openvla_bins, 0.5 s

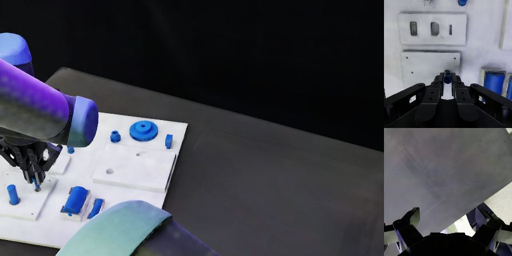R 316 80 825, -1 76 65, 47 58 -67, 85. L -304 89 1198, 0 75 66, 98 12 -14, 11. Camera 911, 0 -76 -66

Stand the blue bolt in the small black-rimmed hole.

128 128 128 128 128 128 255 127 132 131 128 128 128 0
